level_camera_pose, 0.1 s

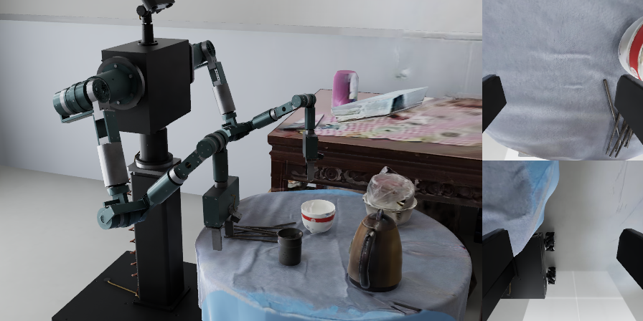R -48 720 1354, 3 100 0, -34 1 -94, 80. L 262 778 1981, 2 99 -17, -3 -17 -98, 80. Camera 929, 0 34 94, 100 0 0
R488680589503600500466501406080 L566695745502599483497483402080

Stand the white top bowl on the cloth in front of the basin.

L566698727503597476509476403080
